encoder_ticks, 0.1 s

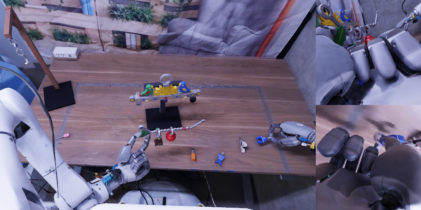R joints -47 -64 -15 -45 -21 62 12, 470 -468 52, 2 36 -93, -100 3 -1, 3, tips -42 -159 233, -42 -168 233, -19 -135 143, 4 -133 146, 21 -137 140. L joints -36 36 169 -140 167 -48 -73, 364 81 222, 58 -46 67, 15 -75 -65, 22, tips -78 151 215, -80 184 217, -35 141 113, -14 141 110, 7 145 107. Camera 30 10 881, 58 4 -81, 6 -100 0
1517,1324,1874,1539,1809,2750,2187,3,-42,-159,233,-42,-168,233,-19,-135,143,4,-133,146,21,-137,140,1643,2463,3976,452,3950,1497,1218,22,-78,151,215,-80,184,217,-35,141,113,-14,141,110,7,145,107

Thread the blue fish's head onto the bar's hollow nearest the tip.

1416,1249,1937,1384,1878,2702,2216,0,-42,-159,233,-42,-168,234,-19,-135,143,4,-133,146,21,-137,140,1643,2463,3976,452,3950,1497,1218,0,-79,150,215,-80,185,217,-35,141,113,-14,141,109,7,145,107
